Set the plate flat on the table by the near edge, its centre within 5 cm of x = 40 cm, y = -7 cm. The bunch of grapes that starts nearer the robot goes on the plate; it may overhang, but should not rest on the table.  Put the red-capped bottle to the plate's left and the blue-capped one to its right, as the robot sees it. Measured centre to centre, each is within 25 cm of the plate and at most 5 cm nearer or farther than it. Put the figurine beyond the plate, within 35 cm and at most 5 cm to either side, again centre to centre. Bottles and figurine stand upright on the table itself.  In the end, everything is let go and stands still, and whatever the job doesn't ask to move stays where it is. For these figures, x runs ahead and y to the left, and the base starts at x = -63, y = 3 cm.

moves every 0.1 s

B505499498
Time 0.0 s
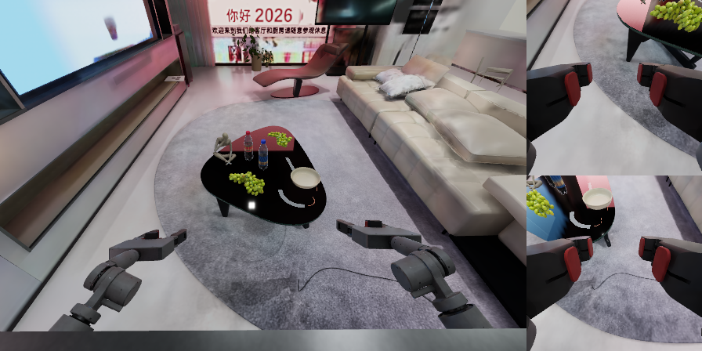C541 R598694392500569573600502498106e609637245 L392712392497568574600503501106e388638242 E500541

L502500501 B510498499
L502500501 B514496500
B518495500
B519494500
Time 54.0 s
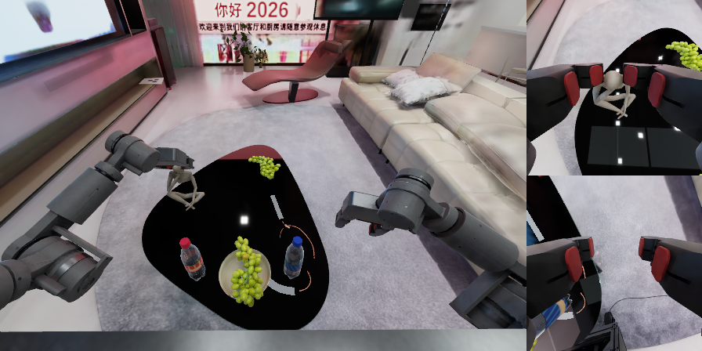C541 R588674374514591540595500469106e621605291 L401651443495571571600506500014e387597303 E500541

L504487498
L501496500
hold
hold
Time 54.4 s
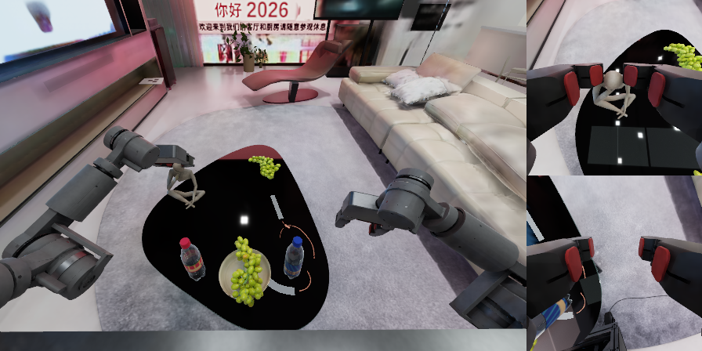C541 R588674374514591540595500469106e621605291 L402649442495571571600506500014e388596304 E500541

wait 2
L513500495500502501497
L525500490501503502497
L536501485502504502497
L541502482501505502497
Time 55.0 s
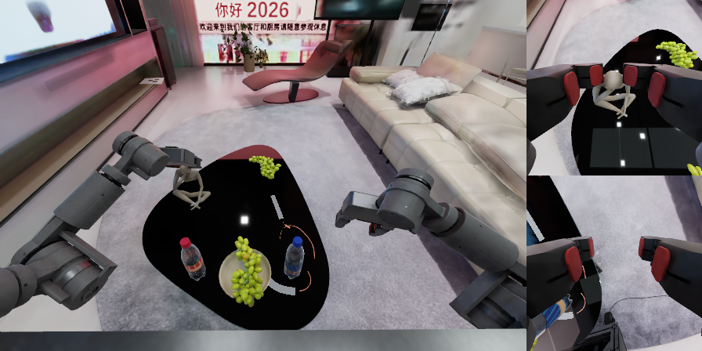C541 R588674375514591540595500469106e621605291 L413648438497569572600509496014e391600302 E500541

L544502481501506502497
L545502481502506502497
L546501481502505502497
L546502481502505502497
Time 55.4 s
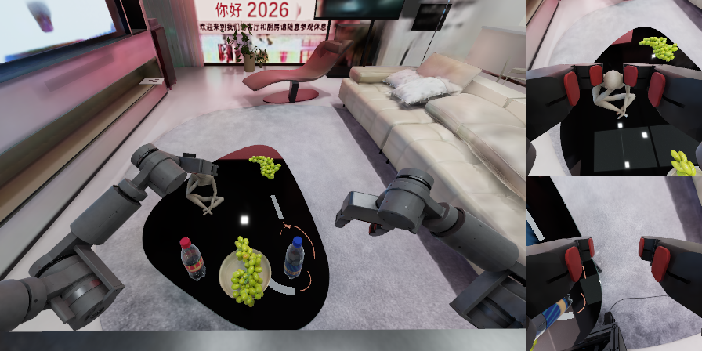C541 R588674374514591540595500469106e621605291 L432648430501567574599512488014e397606299 E500541

L545501481502506502497
L545501481502506502497e509504497
L545501481502505502497e508501500
L545501481502505502497
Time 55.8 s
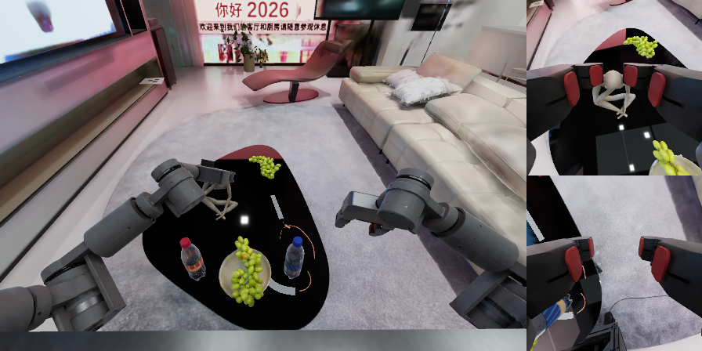C541 R588674374514591540595500469106e621605291 L451648422505565576597515480014e402608297 E500541

L545500482502506502497
L546500481502506502497
L545501481502505503497
L546501481502505503497e519497499
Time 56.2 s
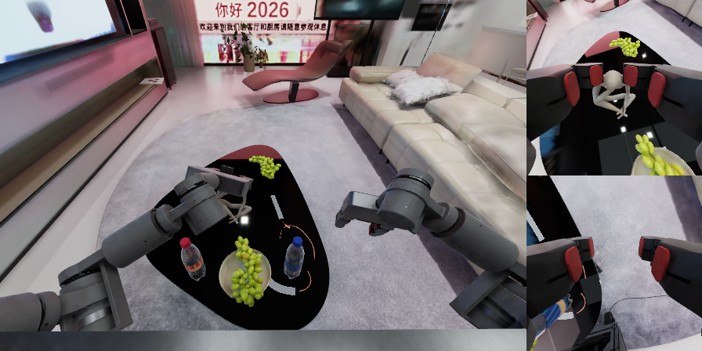C541 R588674374514591540595500469106e621605291 L471648415509563577594519473014e410609295 E500541

L542505483502506502497e515499497
L538510484501506502497
L524516490501503501497
L513521495
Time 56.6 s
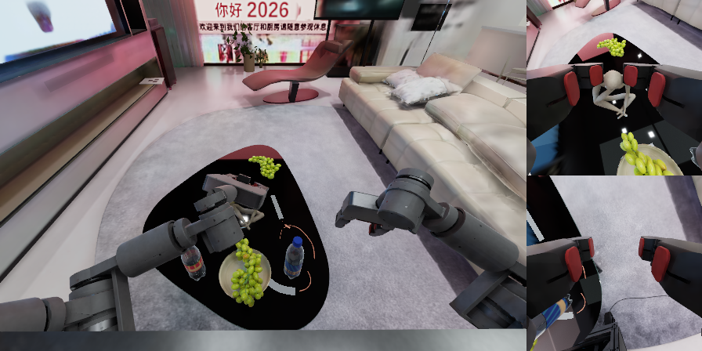C541 R588674374514591540595500469106e621605291 L485653409513562577592521467014e414610293 E500541

L505518498
L501513499
L500506500
Le504503496
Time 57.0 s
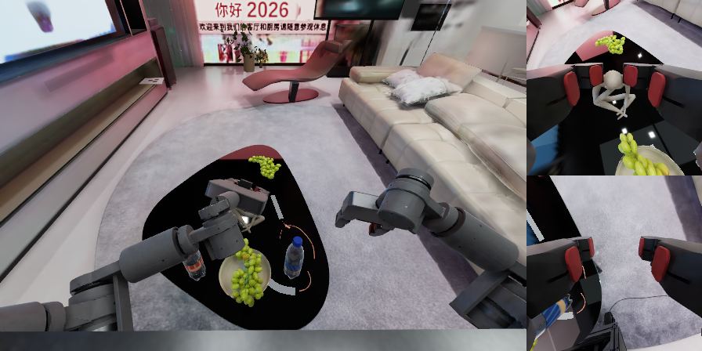C541 R588674374514591540595500469106e621605291 L485657409513562578592522467014e414611292 E500541

Le504502497
hold
hold
hold
L500501500500500500540
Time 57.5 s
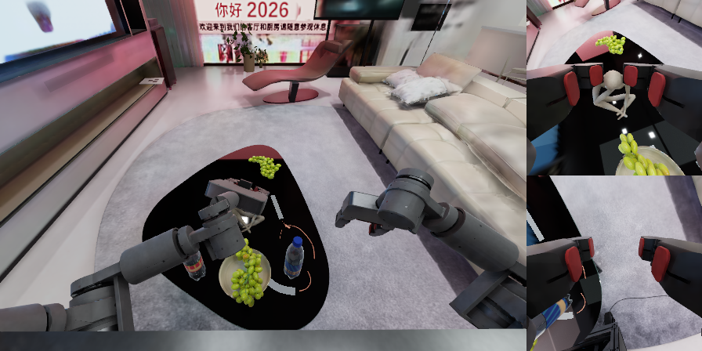C541 R588674374514591540595500469106e621605291 L485657409513562578592522467015e415612291 E500541

L500500500500500500540
L500500500500500500540
L500500499500500500540
L500499499500500500540
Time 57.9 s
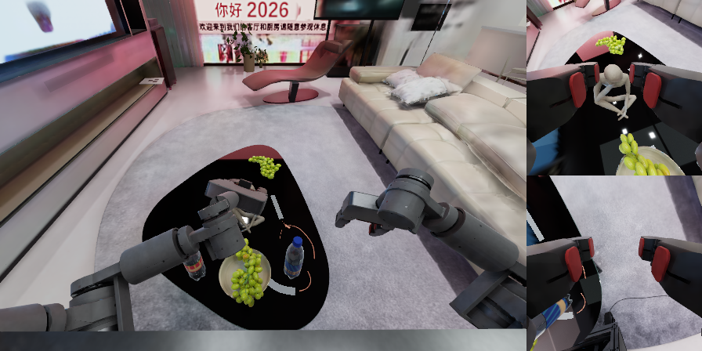C541 R588674374514591540595500469106e621605291 L484657409513561578592522468089e415612291 E500541

L500498499500500500528
L500489496500500500513
L499481492
L494471486
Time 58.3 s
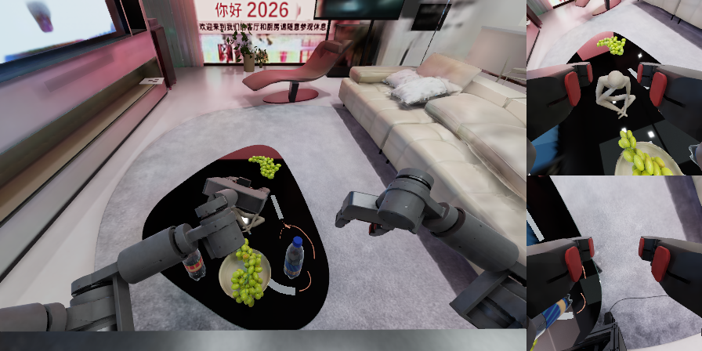C541 R588674374514591540595500469106e621605291 L484651406513562577592521468106e414612291 E500541

L489464483
L471468479498505498500
L458472476497511496500
L444484478496513495500
